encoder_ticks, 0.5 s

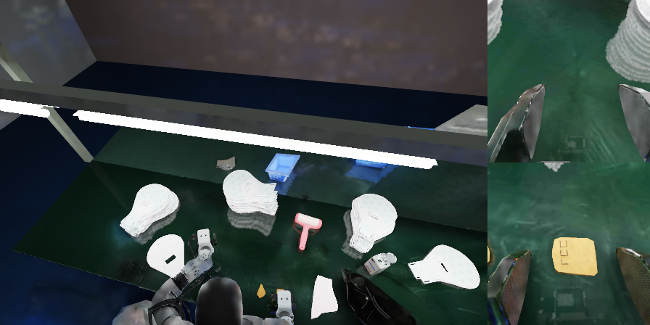R joints 36 -35 18 -38 31 8 -25, 146 -199 14, 79 -9 -61, -11 -99 0, 64. L joints -58 45 -51 -1 -84 18 56, 401 109 83, 84 4 -54, 5 -100 0, 59. Camera -42 -60 1107, 65 -3 -76, -8 -100 -3
2460,1649,2248,1618,2400,2142,1767,64,1391,2556,1469,2037,1087,2248,2686,59

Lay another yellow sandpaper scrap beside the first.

2684,1572,2155,1458,2407,2063,1788,65,1391,2556,1469,2037,1087,2248,2686,60
